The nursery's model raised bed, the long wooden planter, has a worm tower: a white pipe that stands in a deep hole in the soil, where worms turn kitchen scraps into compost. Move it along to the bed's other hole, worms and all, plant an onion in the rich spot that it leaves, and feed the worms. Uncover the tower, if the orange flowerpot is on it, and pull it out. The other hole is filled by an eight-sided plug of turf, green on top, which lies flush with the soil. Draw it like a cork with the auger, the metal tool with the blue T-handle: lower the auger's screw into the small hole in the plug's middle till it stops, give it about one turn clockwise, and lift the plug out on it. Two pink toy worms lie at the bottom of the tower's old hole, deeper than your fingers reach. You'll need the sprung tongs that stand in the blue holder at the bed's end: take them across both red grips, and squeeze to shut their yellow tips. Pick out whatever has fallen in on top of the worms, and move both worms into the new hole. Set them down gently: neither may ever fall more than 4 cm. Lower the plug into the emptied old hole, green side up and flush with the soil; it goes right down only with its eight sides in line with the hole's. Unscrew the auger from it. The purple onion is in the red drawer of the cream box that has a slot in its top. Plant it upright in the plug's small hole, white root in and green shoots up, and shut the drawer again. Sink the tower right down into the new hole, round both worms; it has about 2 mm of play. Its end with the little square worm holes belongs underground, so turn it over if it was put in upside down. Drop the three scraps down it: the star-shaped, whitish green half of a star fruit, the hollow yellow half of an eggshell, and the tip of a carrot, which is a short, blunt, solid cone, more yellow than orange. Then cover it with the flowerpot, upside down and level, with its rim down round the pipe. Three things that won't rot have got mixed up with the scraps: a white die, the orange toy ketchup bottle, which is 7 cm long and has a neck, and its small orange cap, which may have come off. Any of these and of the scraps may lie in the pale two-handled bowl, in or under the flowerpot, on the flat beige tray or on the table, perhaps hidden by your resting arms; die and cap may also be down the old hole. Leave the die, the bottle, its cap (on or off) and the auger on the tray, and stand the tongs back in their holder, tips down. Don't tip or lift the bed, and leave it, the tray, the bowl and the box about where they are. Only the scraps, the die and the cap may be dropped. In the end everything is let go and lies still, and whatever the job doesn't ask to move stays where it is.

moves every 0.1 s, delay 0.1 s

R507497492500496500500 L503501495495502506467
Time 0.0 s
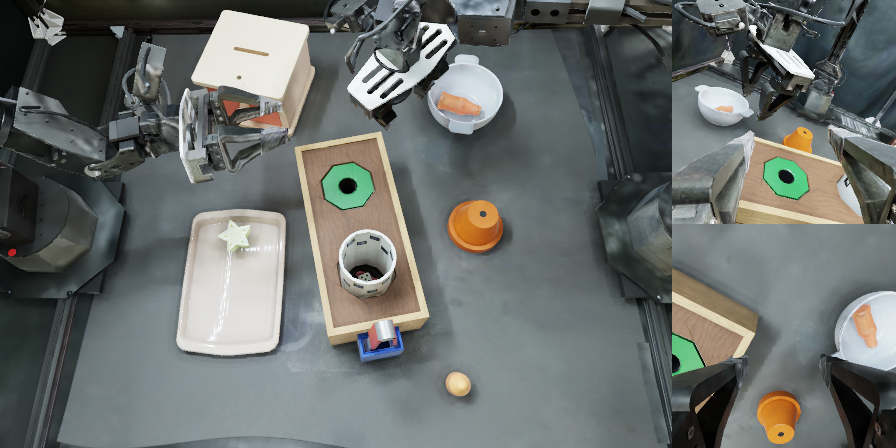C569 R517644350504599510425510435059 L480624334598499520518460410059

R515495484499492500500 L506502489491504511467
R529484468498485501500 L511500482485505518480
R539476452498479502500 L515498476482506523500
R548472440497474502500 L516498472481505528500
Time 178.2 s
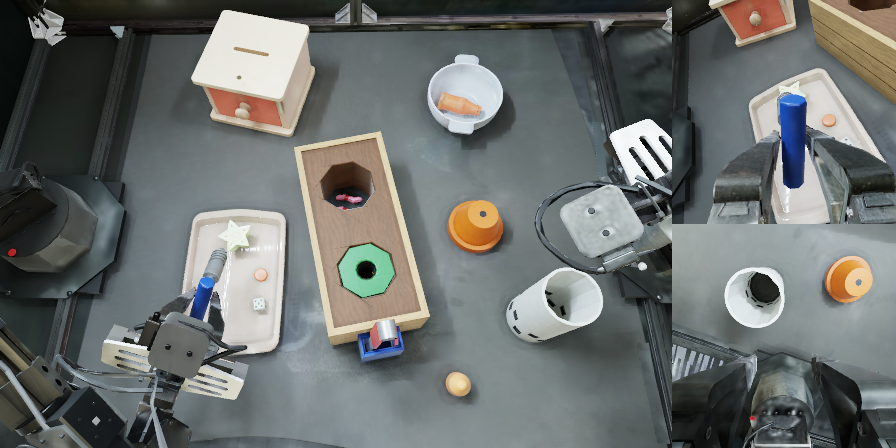C569 R569623292499600500535501406045 L452649286514544589590532470018

L494546504506513507490
L497532506504505503490
L498524507503502502490
L498512506
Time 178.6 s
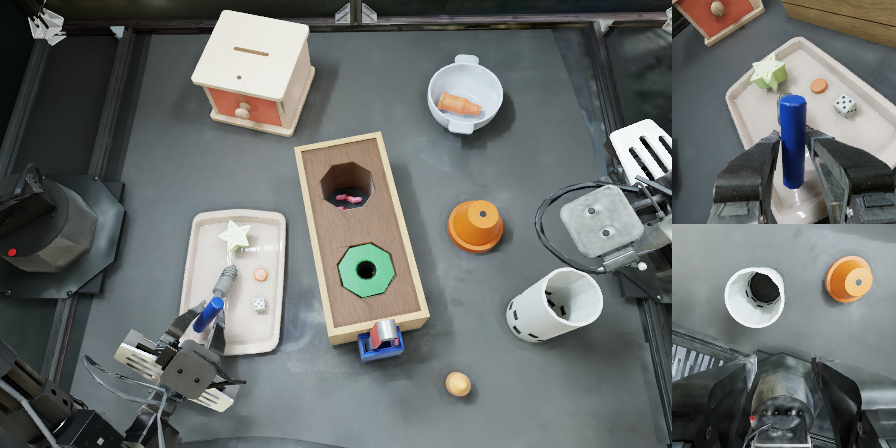C569 R569623292499600500535501406045 L451664285524542587581541458018

L498506507
L498504507
L498504506
L498504507
L498504507
L498504507
L498504507
L498504506
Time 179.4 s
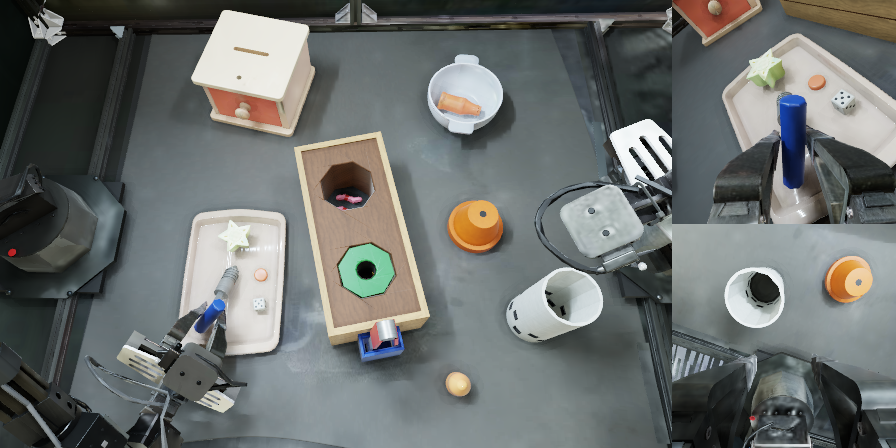C569 R569623292499600500535501406045 L451666285525541588580541457018

L498503505
L498503505
L498504506
L498503505
L498503505
L498503505
L498504505
L498503506501499501533
L498503505501499500533
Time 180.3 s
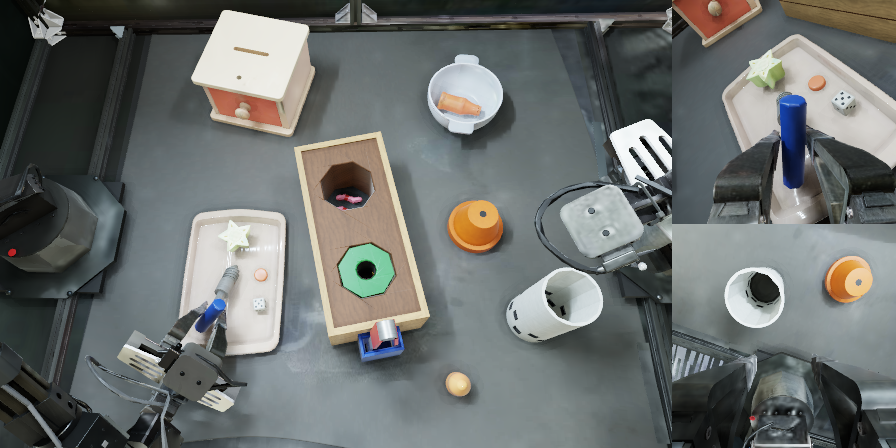C569 R569623292499600500535501406045 L451666285526541588580541457021

L498502505501499500526
L498500505502499500507
L498500505
L497500506
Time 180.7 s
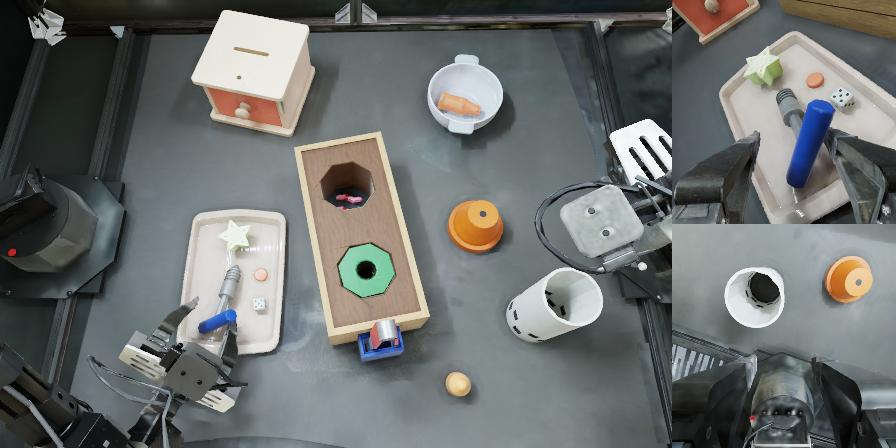C569 R569623292499600500535501406045 L451667285526542587580541457049

L498499506
L498500506
L498499505
L498499505
L498499505
L496492498
L494484490
L493477484499500501500
L494472481
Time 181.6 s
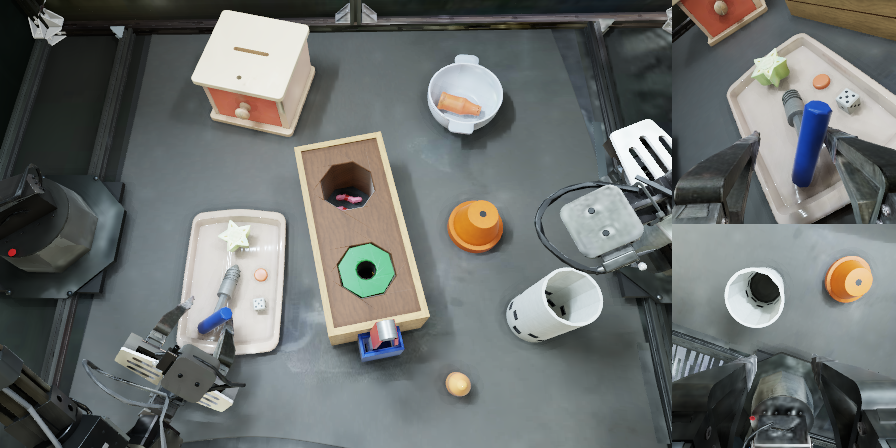C569 R569623292499600500535501406045 L449665284524540589581543459049

L498473503492499499500
L500477525488498499500
L503479553483496499500
L504479573481494500500
